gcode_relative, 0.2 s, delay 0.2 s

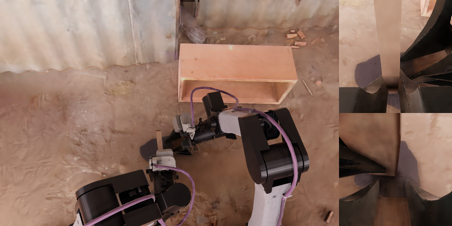R 286 0 20, -21 94 -28, 98 21 0, 39. L 262 23 37, 99 10 -12, 10 -99 3, 13. Camera -1 6 864, 43 -1 -90, 0 -100 1

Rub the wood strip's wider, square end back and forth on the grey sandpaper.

T1 G91 G1 X0.0 Y0.0 Z0.0 A0.0 B0.0 C0.0 S38.7
T2 G91 G1 X-7.7 Y-0.7 Z0.7 A0.0 B0.0 C0.0 S0.0
